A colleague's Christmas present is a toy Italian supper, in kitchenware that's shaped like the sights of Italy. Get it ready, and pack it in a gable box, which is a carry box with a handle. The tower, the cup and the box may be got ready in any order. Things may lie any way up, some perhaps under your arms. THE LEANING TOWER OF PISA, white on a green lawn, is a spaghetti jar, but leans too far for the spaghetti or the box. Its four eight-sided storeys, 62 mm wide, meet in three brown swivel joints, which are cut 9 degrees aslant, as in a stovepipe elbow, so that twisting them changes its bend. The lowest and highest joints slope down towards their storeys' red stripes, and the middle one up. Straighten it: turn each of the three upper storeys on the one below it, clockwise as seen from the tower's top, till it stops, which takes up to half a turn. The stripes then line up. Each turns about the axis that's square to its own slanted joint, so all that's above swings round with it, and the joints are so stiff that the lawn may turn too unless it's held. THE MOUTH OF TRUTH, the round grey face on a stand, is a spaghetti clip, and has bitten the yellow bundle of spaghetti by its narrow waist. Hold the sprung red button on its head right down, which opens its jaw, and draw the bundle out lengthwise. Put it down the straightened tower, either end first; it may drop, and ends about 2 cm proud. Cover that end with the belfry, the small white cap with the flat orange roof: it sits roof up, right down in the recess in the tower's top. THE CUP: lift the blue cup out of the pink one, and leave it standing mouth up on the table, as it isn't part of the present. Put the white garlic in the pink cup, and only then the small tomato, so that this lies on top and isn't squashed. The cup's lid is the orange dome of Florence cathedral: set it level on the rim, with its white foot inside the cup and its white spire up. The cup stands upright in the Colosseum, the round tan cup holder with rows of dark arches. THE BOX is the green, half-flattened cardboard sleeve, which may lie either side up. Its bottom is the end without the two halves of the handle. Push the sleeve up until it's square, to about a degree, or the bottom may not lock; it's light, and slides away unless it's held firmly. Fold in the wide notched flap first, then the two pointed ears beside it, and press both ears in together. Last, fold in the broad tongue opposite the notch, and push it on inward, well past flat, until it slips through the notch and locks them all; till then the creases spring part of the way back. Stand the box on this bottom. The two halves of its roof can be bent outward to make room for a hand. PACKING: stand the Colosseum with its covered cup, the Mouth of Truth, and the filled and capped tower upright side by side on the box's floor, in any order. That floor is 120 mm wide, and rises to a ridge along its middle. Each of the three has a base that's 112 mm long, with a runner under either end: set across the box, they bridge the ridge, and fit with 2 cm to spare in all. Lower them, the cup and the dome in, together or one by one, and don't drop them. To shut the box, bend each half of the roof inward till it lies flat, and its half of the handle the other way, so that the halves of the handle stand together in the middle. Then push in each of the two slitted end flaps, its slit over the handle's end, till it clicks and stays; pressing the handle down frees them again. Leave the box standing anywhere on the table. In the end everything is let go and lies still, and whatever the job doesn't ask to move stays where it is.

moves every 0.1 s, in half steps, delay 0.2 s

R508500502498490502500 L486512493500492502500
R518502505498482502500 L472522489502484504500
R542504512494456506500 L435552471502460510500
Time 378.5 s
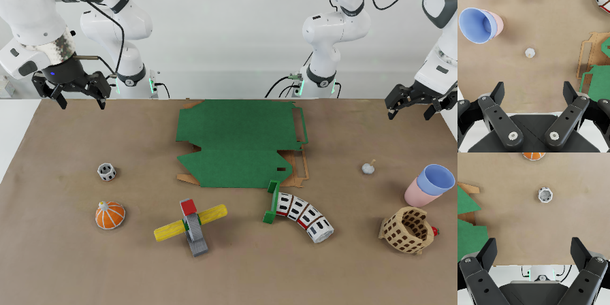C555 R417640376499600508400499498088e403585488 L618647381504600507400504502087e605586495

R559506518490436510500 L400578456503442516500
R573510527485418515500 L374600441505428518500
R579510537483410517500 L363612434507420520500
R576508545481406517500 L361614432509418520500
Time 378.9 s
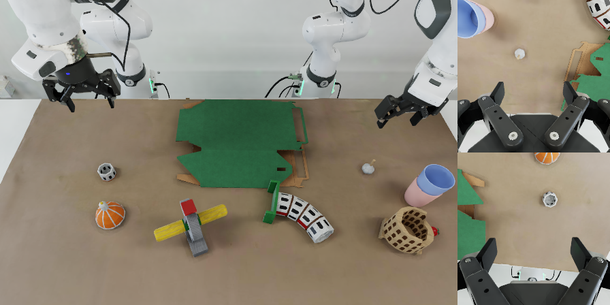C555 R426641375496600504404497472088e405585490 L607656377496600509402498479087e605588491

R572506549481404517500 L361612434511416522500
R568506549483404519500 L363608434515416521500
R568506547485404521500 L362606436517416521500
R568508543485404525500 L363604434521416521500
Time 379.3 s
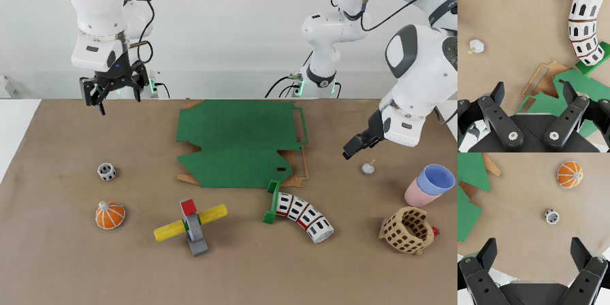C555 R441642380490599493429488431088e406584496 L586674368482598510420492441087e604591480

R570508541487404526500 L361602432523416521500
R571508539487404529500 L365598431525420521500
R571506539489406532500 L367596429527422521500
R571506537489406536500 L392574438523438517500
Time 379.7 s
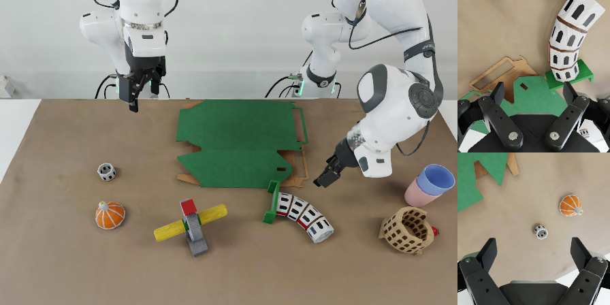C555 R454644384485597481472478407088e406584502 L566691361469594511452494412087e603597469

R571504537490408538500 L418554447518452513500
R571504535490408540500 L450524460510470508500
R571504535490410542500 L473502471504482506500
R571504533492410544500 L485488479502488504500
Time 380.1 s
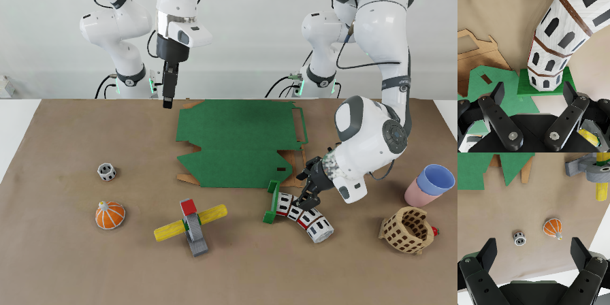C555 R468645389481593470522474406088e407584505 L552703354460591511476502403087e601604460

R571504531492412548500 L489484486500492504500
R573504529494414550500 L490488488500492504500
R577506525496414552500 L490490490500494504500
R583508523498416554500 L492494492
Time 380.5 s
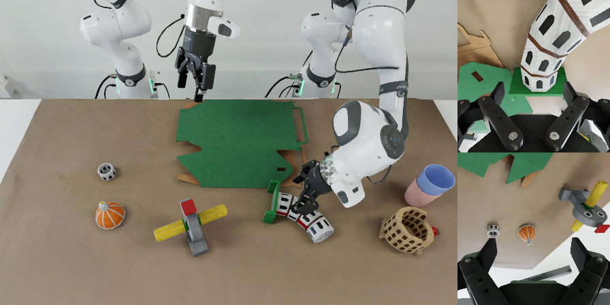C555 R480646395477588457565482427088e408584506 L551702353459591510479502402087e600605459

R585510519500418556500 L494496494
R589510518500420560500 L496500496
R591506516502422562500
R594502514501426566500
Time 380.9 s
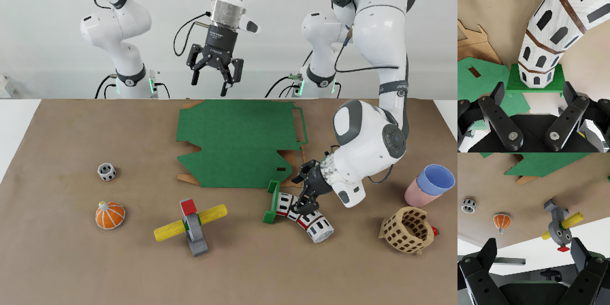C555 R493648400475580446592503461088e411584504 L551701352458590510481501402087e600605459

R594498514503428568500
R594498514503430570500
R596498514503430570500
R592498514501434568500
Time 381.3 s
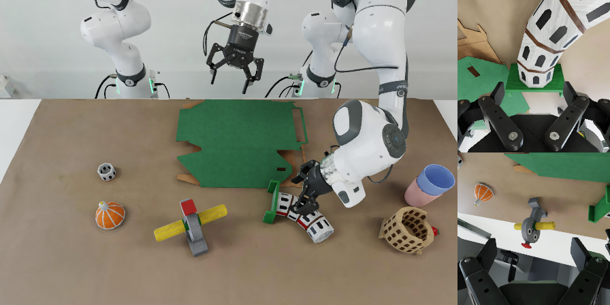C555 R506650404472572436594535499088e417585499 L550701352458590509481501402087e600605459

R590498514501436566500
R572496509500450552500
R556494506500462540500
R532490499499478526500
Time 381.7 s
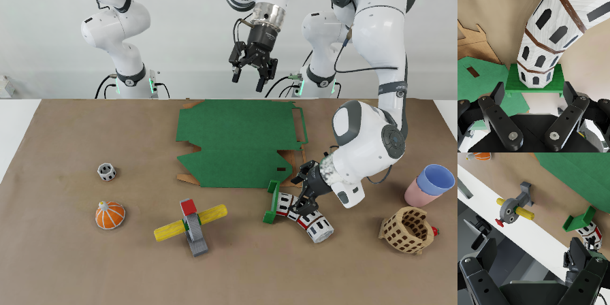C555 R519651408473564428573562528088e423587494 L550702352458590510481501402087e600605459

R516486495497488516500
R508486492498494510500
R506486494498496508500
R504486494498498506500
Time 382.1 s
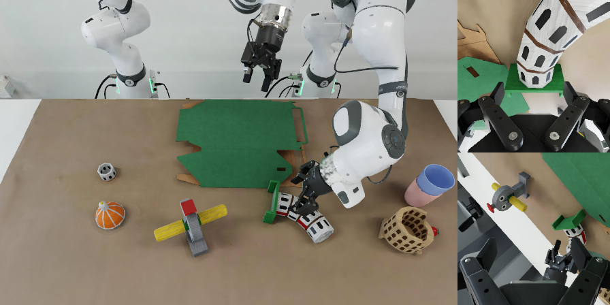C555 R522652408474562426565568535088e426588492 L550701352458590509481501402087e600605459

R504486494496498506500
R506490496
R506496498
hold
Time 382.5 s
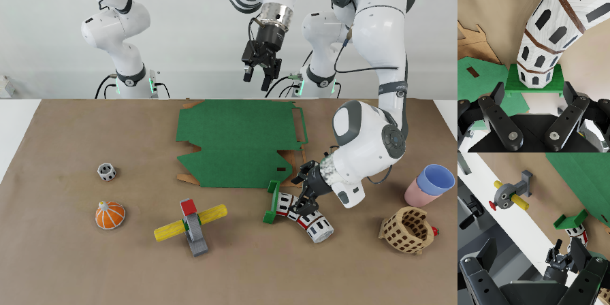C555 R522650407474561425563570534088e426589492 L550701352458590509481501402087e600605459

hold
hold
hold
hold
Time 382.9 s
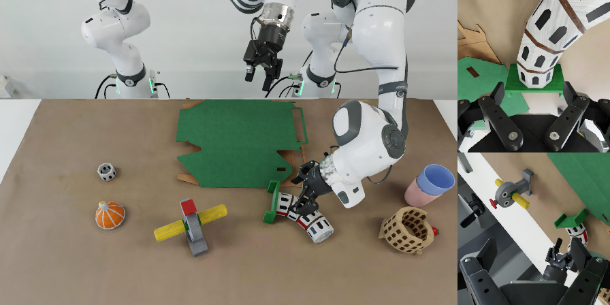C555 R523650407474560425562570534088e427589492 L550701352458590509481501402087e600605458

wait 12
L498506502
L496514502
L486534501
L480552503
L474564501
L472572503
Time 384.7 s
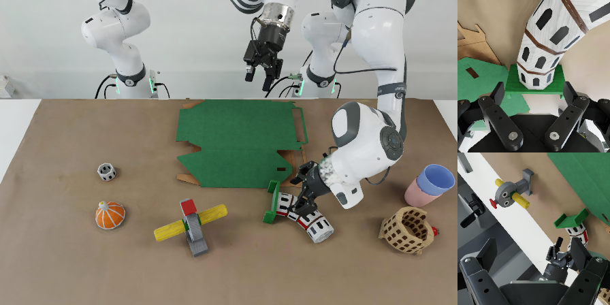C555 R523650407474560425562570534088e427589492 L549704352458590510481502402087e599606457

L476558505
L482544505
L492522506
L498508506
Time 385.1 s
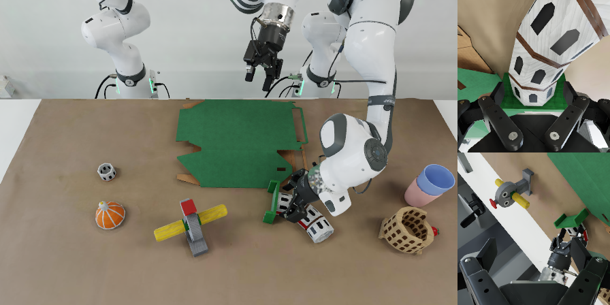C555 R523650407474560425562570534088e427589492 L545714352458590511481503402087e598609454

L500500506
L500498506
L500498506
L500498506
L502498506
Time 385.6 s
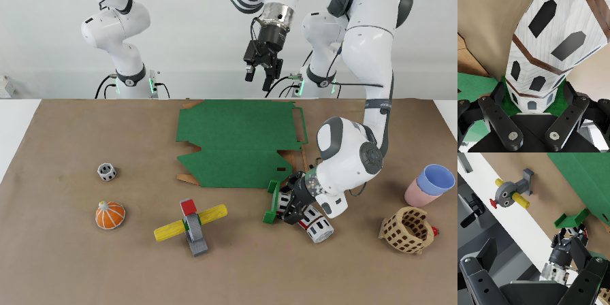C555 R523650407474560425562570534088e427589492 L545715352458590510481502402087e598610454

L502498508
L502494508
L502492508
L502492506500502500460
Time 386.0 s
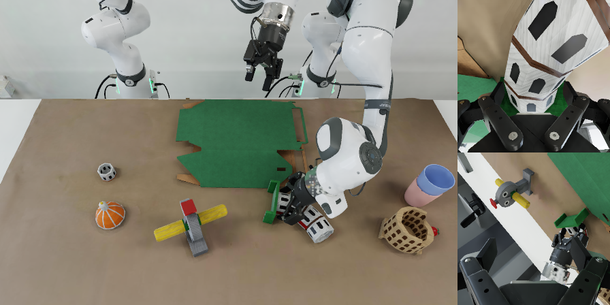C555 R523650407474560425563570534088e427589492 L544716352458590510481502402087e598610454

L502494504500500500460
L502498502500500500460
L502500500502500500460
L502502500502500500460
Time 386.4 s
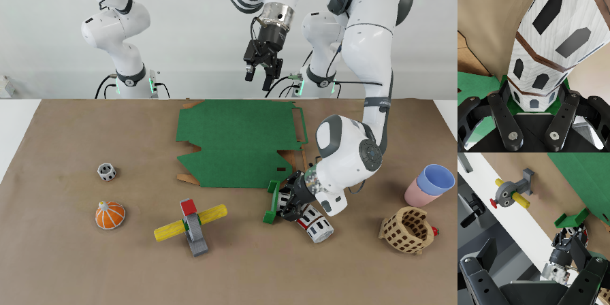C555 R523650407474560425563570534088e427589492 L544715353458590509481501402064e598609455

L502502500502500500460
L502502500502500500460
hold
hold
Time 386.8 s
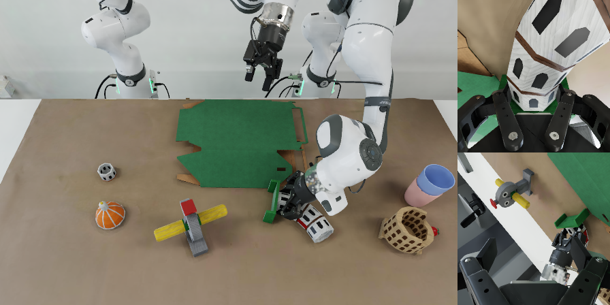C555 R523650408474560425562570534088e427589492 L545715353458590509481501402064e598609455

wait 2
L502492500
L500480500
L500450498
L498420498
L490398498488514506490
L484388499478528509490
L474404507465548517490
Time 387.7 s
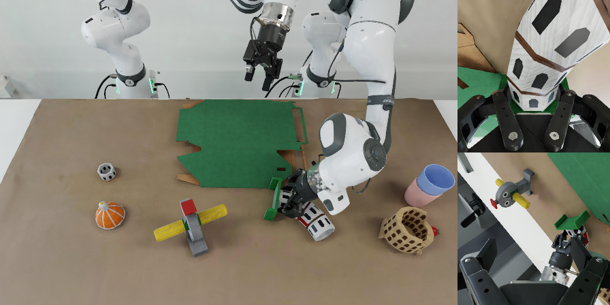C555 R523650408474560425562570534088e427589492 L545710353457590512479502402064e599608456

L467424515459562522490
L465446521455570526490
L465458525453574528490
L465462523449574528490
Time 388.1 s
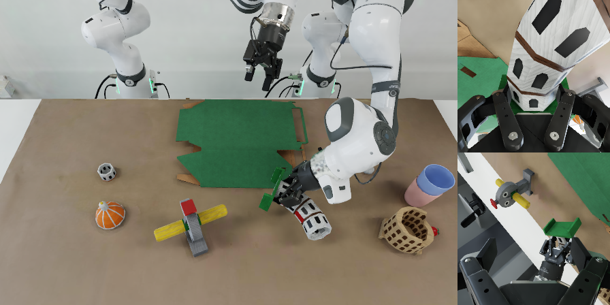C555 R523650408474560425562570534088e427589492 L541698355451587510453483414064e600604460

L465460521447572528490
L463460519445570528490
L463460519443570528490
L461464518439568528490
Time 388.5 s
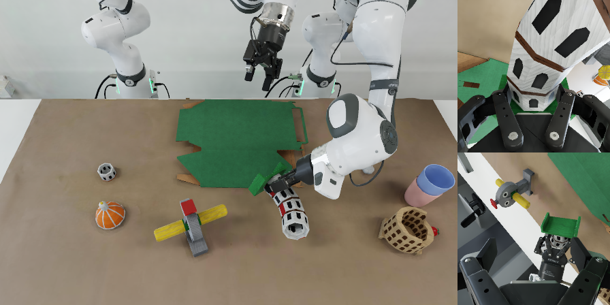C555 R523650408474560425562570534088e427589492 L536695359441580512429456445064e603603461

L461466518439566528490
L461470520437564530490
L461474520435562529490
L461480520433560529490
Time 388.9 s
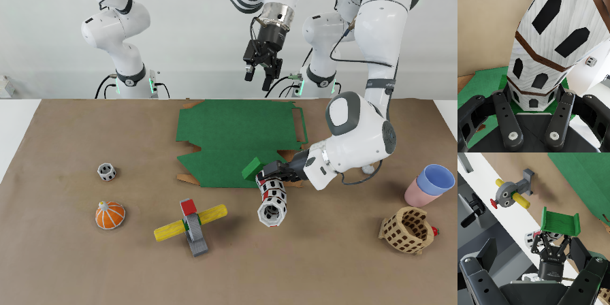C555 R523650408474560425562570534088e427589492 L531692363433573513426434489064e605602462

L461484520431558529490
L461486518429554529490
L461490516427554529490
L461494516425550529490
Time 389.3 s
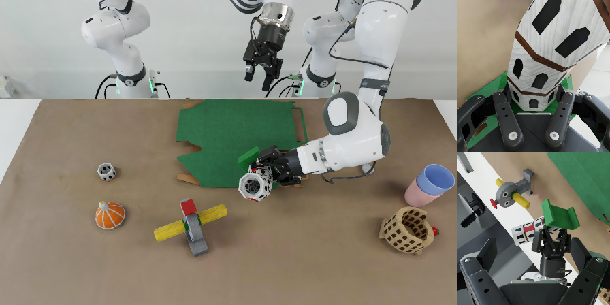C555 R523650408474560425562570534088e427589492 L525692367426565514442427535064e607601463

L461498514425550529490
L459502512425548529490
L460506510423546531490
L458510506423544533490
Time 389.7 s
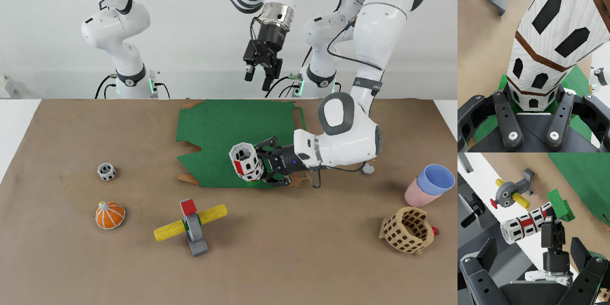C555 R523650408474560425562570534088e427589492 L520693372420558513469440574064e609601463

L458512504423544533490
L460514504427542533490
L460512502429540533490
L464506497443530528490
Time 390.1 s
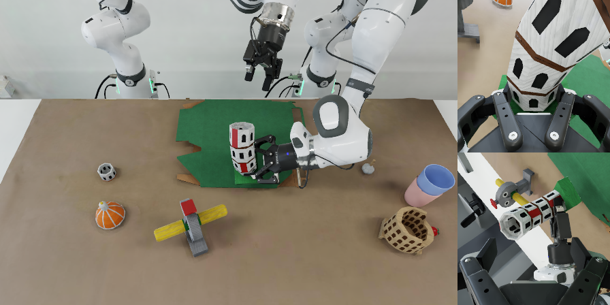C555 R523650407474560425562570534088e427589492 L515695376415550514499471596064e612603462

L470502491457520522490
L479496485475510515490
L483492481486502509490
L485488479492498506490
